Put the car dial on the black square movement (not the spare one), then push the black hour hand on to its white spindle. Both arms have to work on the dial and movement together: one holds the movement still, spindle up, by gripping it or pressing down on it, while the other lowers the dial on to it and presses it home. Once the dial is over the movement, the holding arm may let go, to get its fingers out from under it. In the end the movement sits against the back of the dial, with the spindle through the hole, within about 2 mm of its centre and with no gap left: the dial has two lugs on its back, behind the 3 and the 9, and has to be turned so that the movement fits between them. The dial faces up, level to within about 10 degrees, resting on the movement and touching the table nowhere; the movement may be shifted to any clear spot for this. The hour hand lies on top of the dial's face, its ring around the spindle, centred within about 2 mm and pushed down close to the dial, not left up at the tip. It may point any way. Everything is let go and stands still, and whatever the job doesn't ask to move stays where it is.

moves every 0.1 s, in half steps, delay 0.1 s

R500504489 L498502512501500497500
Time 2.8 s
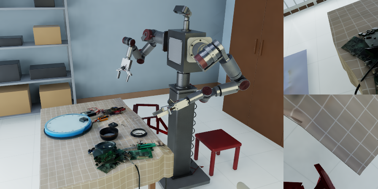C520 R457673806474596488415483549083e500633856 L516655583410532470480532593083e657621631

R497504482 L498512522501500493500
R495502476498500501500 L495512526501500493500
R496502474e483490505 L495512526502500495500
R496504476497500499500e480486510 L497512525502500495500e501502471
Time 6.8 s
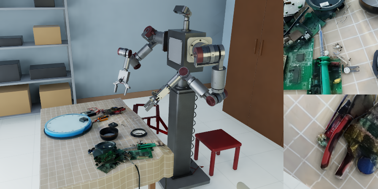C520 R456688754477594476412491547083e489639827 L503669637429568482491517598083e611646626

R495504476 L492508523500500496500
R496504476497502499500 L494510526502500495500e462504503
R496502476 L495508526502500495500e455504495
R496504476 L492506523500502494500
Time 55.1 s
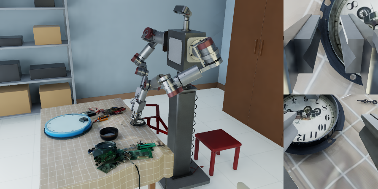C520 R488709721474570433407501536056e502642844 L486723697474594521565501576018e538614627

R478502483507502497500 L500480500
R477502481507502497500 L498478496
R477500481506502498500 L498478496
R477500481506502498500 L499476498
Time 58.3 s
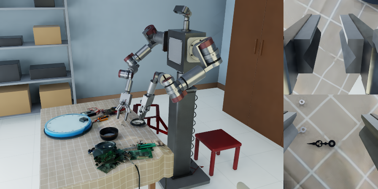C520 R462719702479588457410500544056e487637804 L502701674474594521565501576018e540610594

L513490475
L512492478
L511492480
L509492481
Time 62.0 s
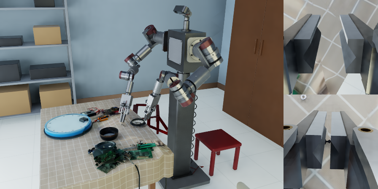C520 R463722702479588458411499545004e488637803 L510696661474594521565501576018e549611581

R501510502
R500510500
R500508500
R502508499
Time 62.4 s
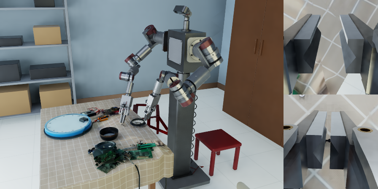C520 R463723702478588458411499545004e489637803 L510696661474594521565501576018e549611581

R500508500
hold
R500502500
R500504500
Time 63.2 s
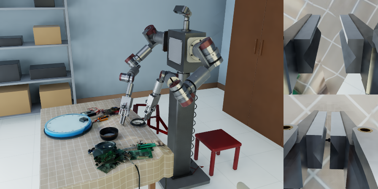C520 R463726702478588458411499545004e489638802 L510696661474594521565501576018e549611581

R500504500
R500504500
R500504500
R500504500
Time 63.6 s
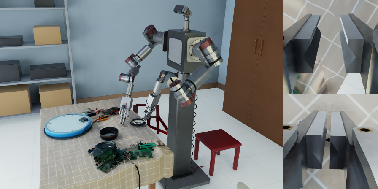C520 R463726702478588458411499545004e490638802 L510696661474594521565501576018e549611581

R500504500
R500504500
hold
hold
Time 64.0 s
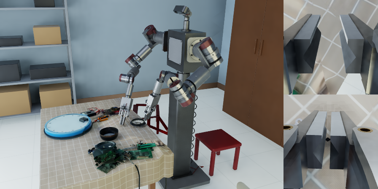C520 R463727702478588459411499545004e490638802 L510696661474594521565501576018e549611581

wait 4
R500502500
hold
hold
hold
R500506500
R500508500
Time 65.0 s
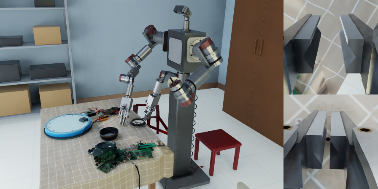C520 R463728702478588458411499545004e490638802 L510696661474594521565501576018e549611581

R502506499
hold
R500504500
hold
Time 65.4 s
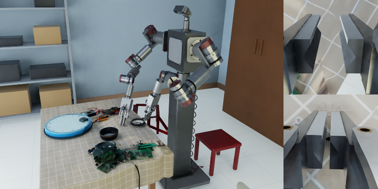C520 R463729702478588458410499544004e490638802 L510696661474594521565501576018e549611581

R500500500
R501502502
R505500507500498500500
R505502511500496500500
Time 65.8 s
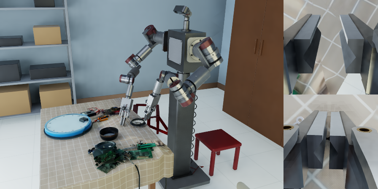C520 R465728702479588458410500544004e490638803 L510696661474594521565501576018e549611581

R508502514500492500500
R510504520500490500500
R512504523502490499500
R512506523502490499500
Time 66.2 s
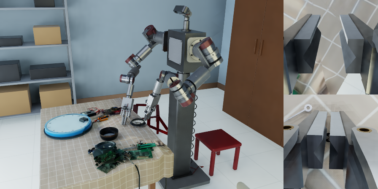C520 R466729704481588457408499538004e490639806 L510696661474594521565501576018e549611581

R511504521500490500500e506508526
R512502523500490500500e507508527
R514506524502492499500
R512506523502490499500
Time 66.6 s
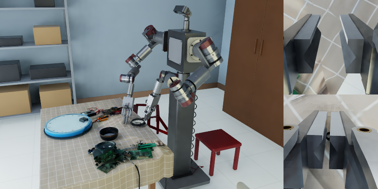C520 R469729709485588455405499530004e490640812 L510696661474594521565501576018e549611581

R512506523500494500500
R511504521
R507504517502498499500
R506502515
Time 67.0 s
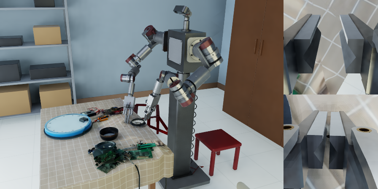C520 R472728711487588454404499527004e490640816 L510696661474594521565501576018e549611581

R507502517
R507504517
R506504515
R506502515
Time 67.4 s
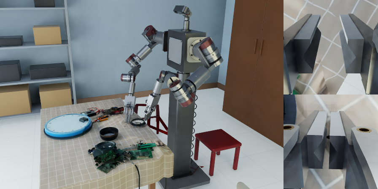C520 R474728714488588454403500526003e490641818 L510696661474594521565501576018e549611581

R506502515
R505504511
R505504511
R505504511
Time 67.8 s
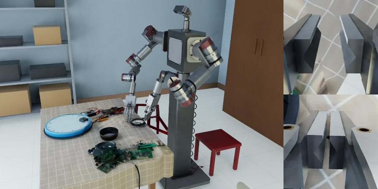C520 R475728716488588454403500526003e491641820 L510696661474594521565501576018e549611581

R505504511
R504502509
R504502509
R504504509
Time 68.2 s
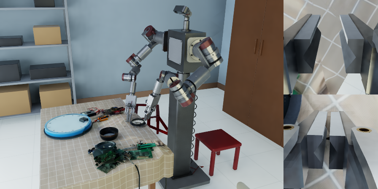C520 R475728717487588454403500526003e491641821 L510696661474594521565501576018e549611581

R503504507
R503502507
R503502507
R503504507
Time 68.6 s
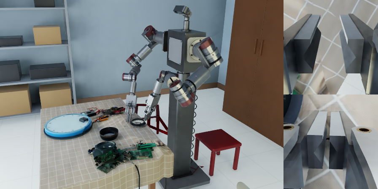C520 R476728718487588454403500526003e491641822 L510696661474594521565501576018e549611581

R503504507
R503502507
R503502507
R504504509
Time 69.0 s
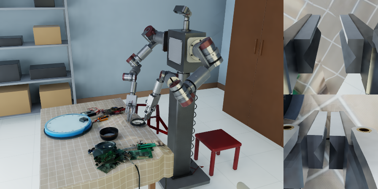C520 R476728719487588454403500526003e492641823 L510696661474594521565501576018e549611581

R503502507
R503502507
R501502508e509504507
R500502504
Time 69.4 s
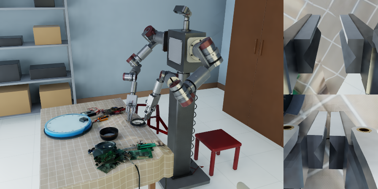C520 R477728720488588454403500526003e492642824 L510696661474594521565501576018e549611581

R502504504
hold
hold
R500500500
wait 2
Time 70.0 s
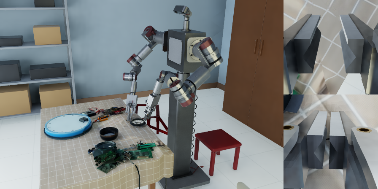C520 R477728720488588454404500526003e493642824 L510696661474594521565501576018e549611581

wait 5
R497496499
R498492494
R497490499503516497540
R497490503506530493540
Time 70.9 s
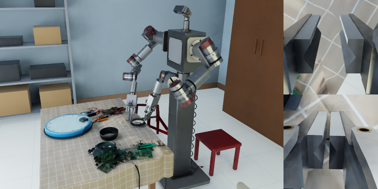C520 R475728722486589458405500532016e493642823 L510696661474594521565501576018e549611581

R499490503508530492533
R499488503508530492514
R499488503508532492500
R498490501508532492500
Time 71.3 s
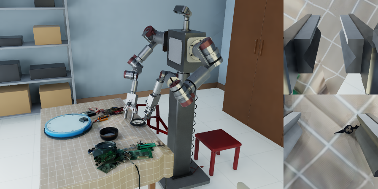C520 R475727724482593467417503555049e496643816 L510696661474594521565501576018e549611581

R498488501508532492500
R498488501508532492500
R498488501508532492500
R498488501508532492500
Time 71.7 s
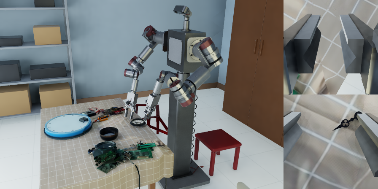C520 R474724725481596478433504574049e498643808 L510696661474594521565501576018e549611581

R498488501508532492500
R498488501507532491500
R500488500507532491500
R498488501508532492500
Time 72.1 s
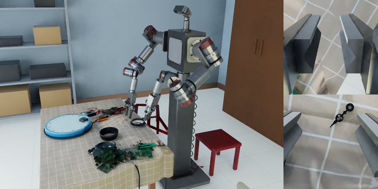C520 R474722726483598489455502589049e498641800 L510696661474594521565501576018e549611581

R499494498505518496500
R500500496
R499504498
R498504501
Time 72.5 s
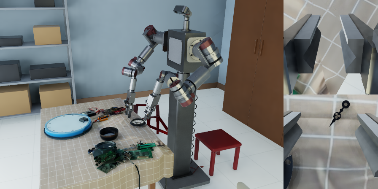C520 R473722726484598492462501593049e499640795 L510696661474594521565501576018e549611581

R500504500502502499500
R500504500e510500492
R499502498
hold
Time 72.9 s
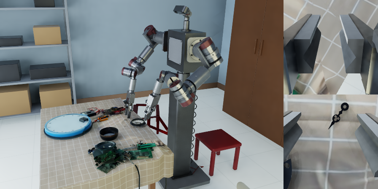C520 R473722725484598493463501593049e499640794 L510696661474594521565501576018e549611581

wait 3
R500496500
R500490500
R494494500
R488498503500498500500
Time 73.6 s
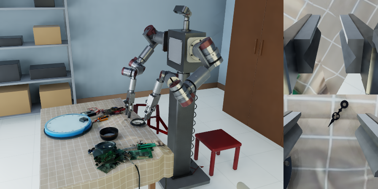C520 R473722726484599493463500593049e499640794 L510696661474594521565501576018e549611581

R486500503
R486498503500498500500
R488498503500496500500
R488500503
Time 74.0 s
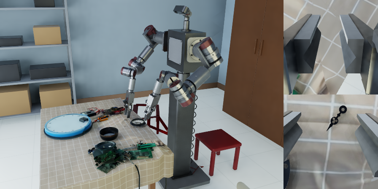C520 R471721726484599493460500592049e498639794 L510696661474594521565501576018e549611581

R490500502
R490500502500498500500
R492500501
R492500501
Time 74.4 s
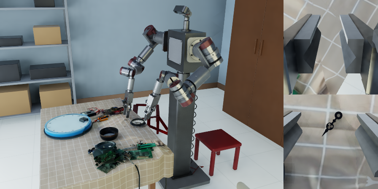C520 R469722726484599493459500591049e497639795 L510696661474594521565501576018e549611581

R494500502498498501500
R494498502
R494498500
R496500500
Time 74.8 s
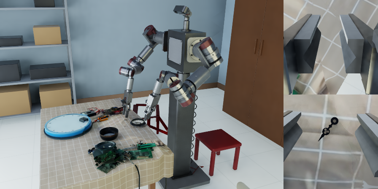C520 R468721727484598492459501591049e497639796 L510696661474594521565501576018e549611581

R496500500500498500500
R498502501
R498504501
R498504501
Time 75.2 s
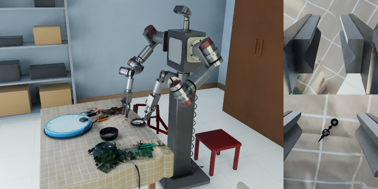C520 R467722726484598492458501591049e496639796 L510696661474594521565501576018e549611581

R498504501
R498504501
R498504501
R497504499
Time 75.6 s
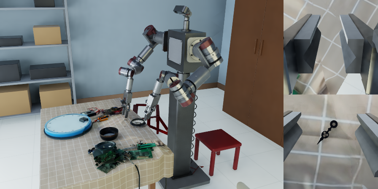C520 R467722726484598491458501591049e496639796 L510696661474594521565501576018e549611581

hold
hold
hold
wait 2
R499504503502498499465
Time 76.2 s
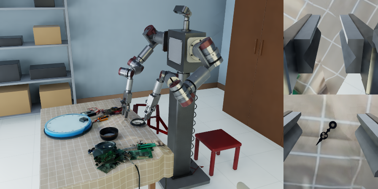C520 R467723727484598492458501591049e496639796 L510696661474594521565501576018e549611581

R497506503502498499465
R494506502499498498477
R496506502499498498495
R496504502
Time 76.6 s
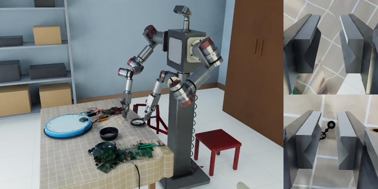C520 R466724727485599492456501590014e496639796 L510696661474594521565501576018e549611581

R498504501
R500506500
R500506500
R500504500
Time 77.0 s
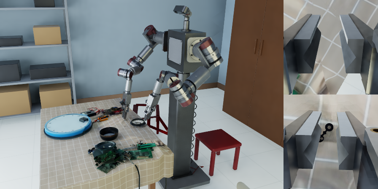C520 R466725727485599492456501590014e496639796 L510696661474594521565501576018e549611581

R500504500
R500504500
R500504500
R500504500
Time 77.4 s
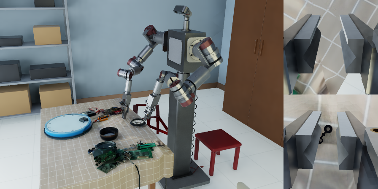C520 R465726727485599492456501590014e496639796 L510696661474594521565501576018e549611581

R500504500
R500506500
R498504501
R500504500
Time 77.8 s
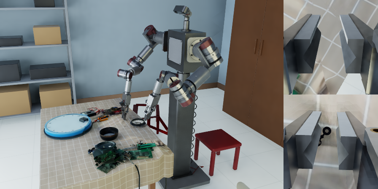C520 R465727727485599492457501590014e496639796 L510696661474594521565501576018e549611581

hold
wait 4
R500502500
hold
hold
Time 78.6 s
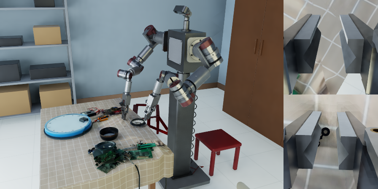C520 R465727728485599492457501590014e496639796 L510696661474594521565501576018e549611581

R500502500
hold
R500502500
R500504500
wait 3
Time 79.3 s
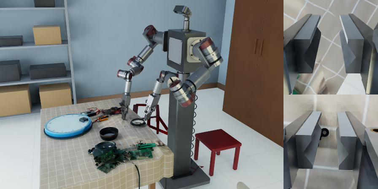C520 R464728728485599492457501590014e496639796 L510696661474594521565501576018e549611581

R500504500
hold
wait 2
R500504500
hold
